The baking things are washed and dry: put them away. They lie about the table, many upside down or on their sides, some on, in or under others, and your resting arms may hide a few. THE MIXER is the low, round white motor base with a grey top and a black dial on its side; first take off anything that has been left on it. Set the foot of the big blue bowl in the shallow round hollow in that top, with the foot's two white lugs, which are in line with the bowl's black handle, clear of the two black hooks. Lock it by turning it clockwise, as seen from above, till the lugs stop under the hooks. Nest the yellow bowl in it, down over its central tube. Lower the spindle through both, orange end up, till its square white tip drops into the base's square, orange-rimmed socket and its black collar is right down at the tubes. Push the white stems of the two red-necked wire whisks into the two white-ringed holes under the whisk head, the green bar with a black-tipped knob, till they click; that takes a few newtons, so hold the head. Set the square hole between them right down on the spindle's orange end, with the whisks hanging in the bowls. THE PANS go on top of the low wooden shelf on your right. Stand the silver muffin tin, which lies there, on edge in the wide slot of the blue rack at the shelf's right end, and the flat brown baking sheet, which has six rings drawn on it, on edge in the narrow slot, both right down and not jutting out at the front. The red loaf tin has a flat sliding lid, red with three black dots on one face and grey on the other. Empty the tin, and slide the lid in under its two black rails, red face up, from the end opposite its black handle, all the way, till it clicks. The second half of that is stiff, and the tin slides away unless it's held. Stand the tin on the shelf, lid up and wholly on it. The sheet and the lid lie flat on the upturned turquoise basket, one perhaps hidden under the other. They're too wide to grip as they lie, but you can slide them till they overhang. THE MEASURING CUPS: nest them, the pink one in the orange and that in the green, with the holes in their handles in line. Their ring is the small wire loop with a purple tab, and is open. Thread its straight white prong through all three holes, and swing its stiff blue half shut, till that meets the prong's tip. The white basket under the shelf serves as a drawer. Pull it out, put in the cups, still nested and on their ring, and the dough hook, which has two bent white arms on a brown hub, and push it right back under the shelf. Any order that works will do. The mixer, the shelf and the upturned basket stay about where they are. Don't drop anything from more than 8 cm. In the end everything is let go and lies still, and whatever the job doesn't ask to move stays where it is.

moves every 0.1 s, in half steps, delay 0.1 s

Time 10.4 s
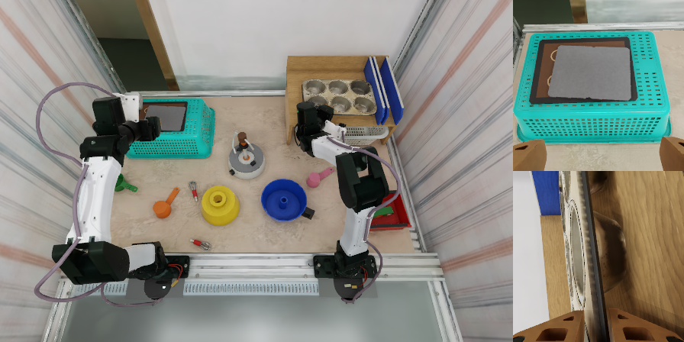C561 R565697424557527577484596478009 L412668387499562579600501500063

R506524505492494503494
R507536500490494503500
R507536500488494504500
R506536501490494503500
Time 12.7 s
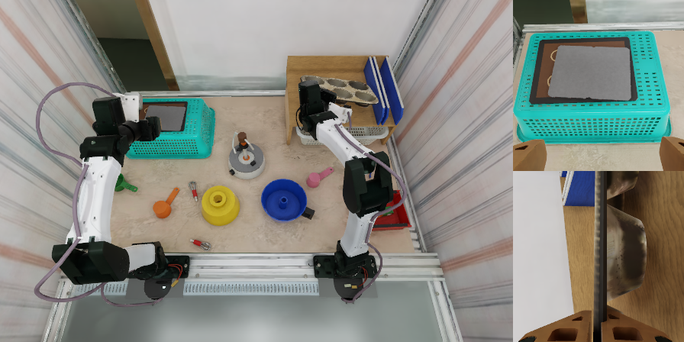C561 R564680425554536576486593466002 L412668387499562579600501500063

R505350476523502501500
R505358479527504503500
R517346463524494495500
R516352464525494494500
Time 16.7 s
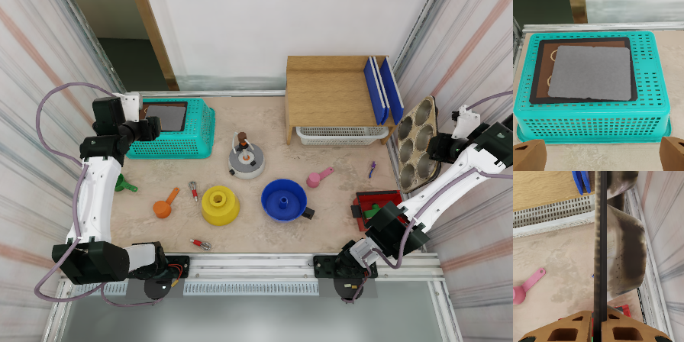C561 R617658356500577563598513485002 L412668387499562579600501500063

R485492503515476477500
R489474505521482475500
R490462510524486472500
R492460513526486471500
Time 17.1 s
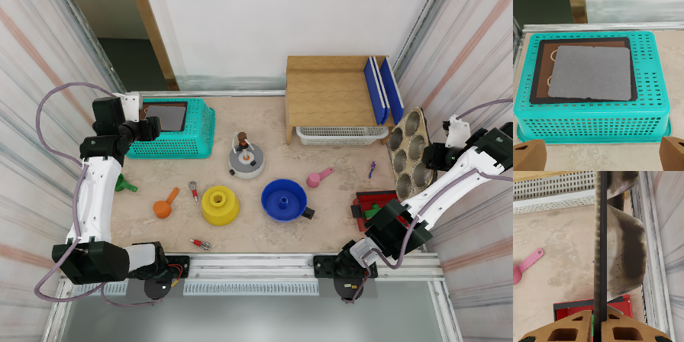C561 R616666354494581559599513491002 L412668387499562579600501500063

R495460516526488471500
R497460517526488474500
R499458516526490474500
R500456517526490474500
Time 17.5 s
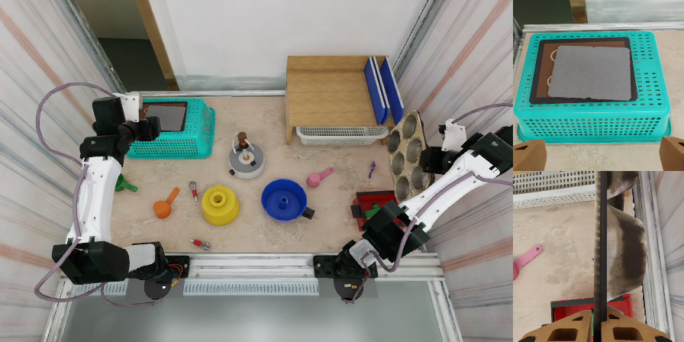C561 R615669353494581559599512493002 L412668387499562579600501500063

R497452517526490474500
R496448518526490474500
R496446518526490474500
R496446518524490475500
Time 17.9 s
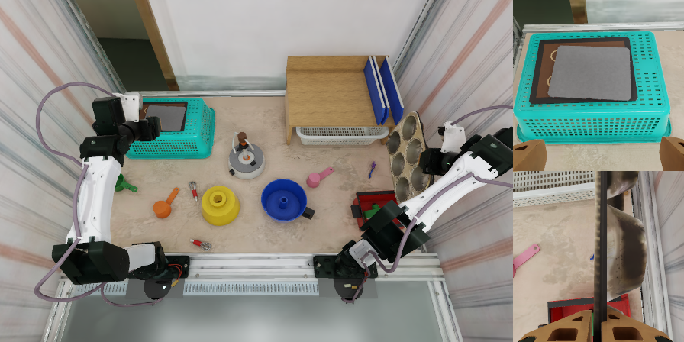C561 R616670353495580559599512493002 L412668387499562579600501500063

R495446516525490477500
R495446516525490477500
R495452516522492479500
R499464516517494483500
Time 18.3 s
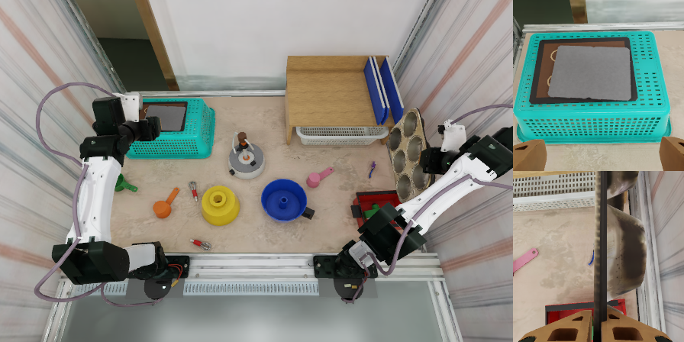C561 R615665354498577564600506496002 L412668387499562579600501500063

R505482514510496490500
R509496509505498496500
R506502505
R504504502
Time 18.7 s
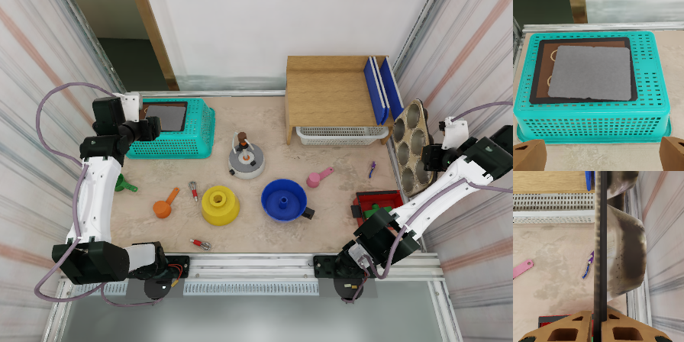C561 R615662355501573568600501498002 L412668387499562579600501500063

R504506502
R503506500
R503506500
R503506500
R503506500
R503506500
hold
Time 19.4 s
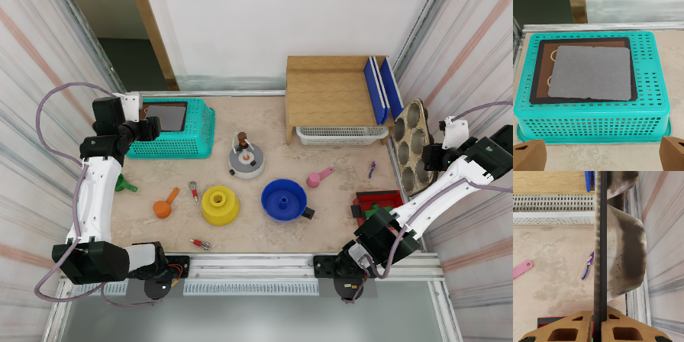C561 R615662355500573568600501498002 L412668387499562579600501500063

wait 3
R501502504
R501500512
R502500513
R501498519
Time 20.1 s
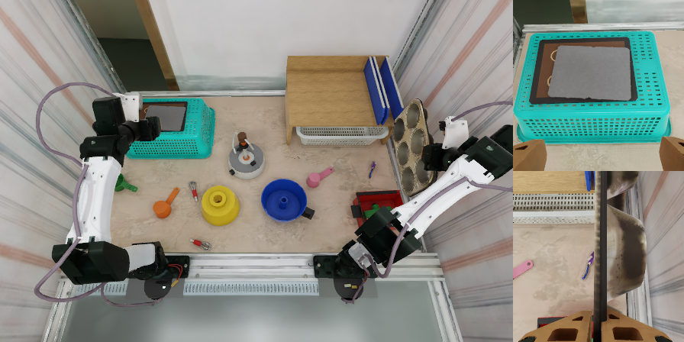C561 R615663356499574568600502499002 L412668387499562579600501500063

R503496518
R505494516
R507494517
R509494518499504496500
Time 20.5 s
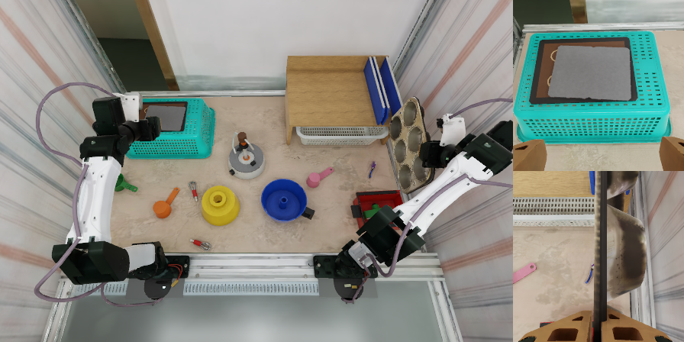C561 R615664359497573568600504500002 L412668387499562579600501500063

R509492518499504496500
R509490518499506496500
R510488517501506494500
R510484517500506493500
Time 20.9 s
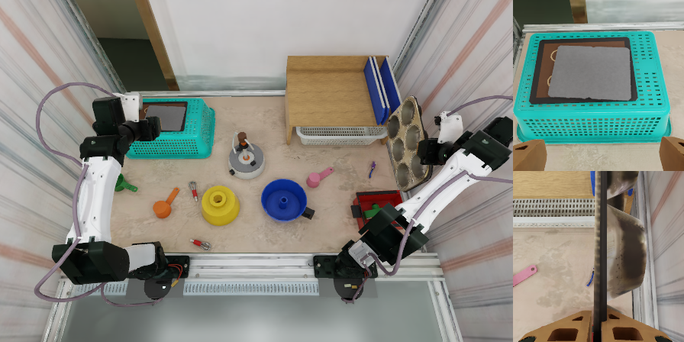C561 R615665361496574567600505500002 L412668387499562579600501500063

R510482517501506492500
R510482520501506492500
R511478519503506490500
R513478521504506492500
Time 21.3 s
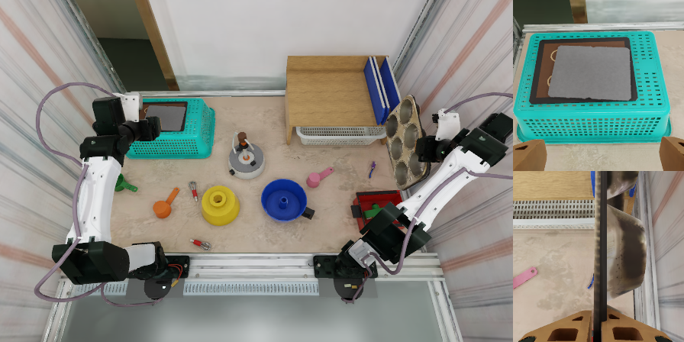C561 R614666363496575566600505500002 L412668387499562579600501500063

R515478521504506492500
R514476519503504490500
R513474521503504490500
R511474522503504490500
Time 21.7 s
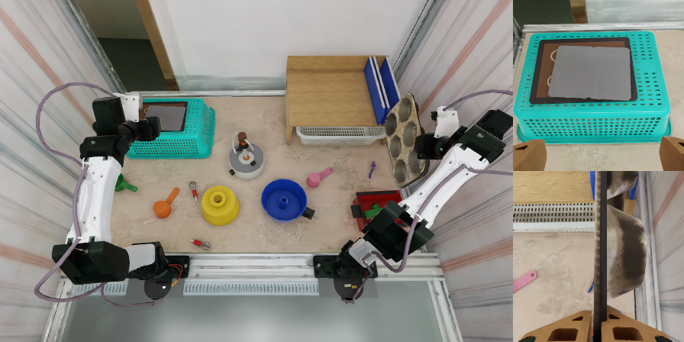C561 R614666366496575566600506500002 L412668387499562579600501500063

R513474521503506490500
R513476521503506490500
R514476522505506489500
R513474521506506491500
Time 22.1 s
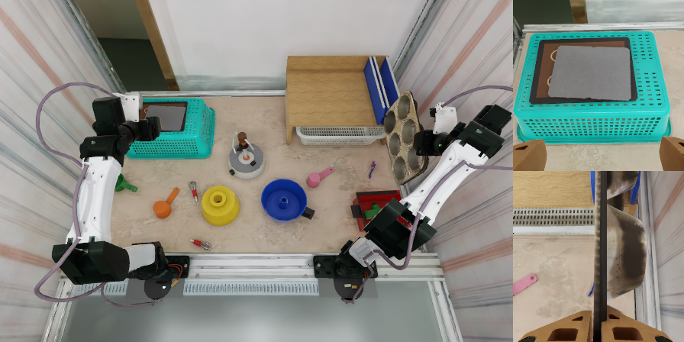C561 R614666368496575566600506500002 L412668387499562579600501500063

R513476525506506491500
R500500500500500500500
R500500500
hold
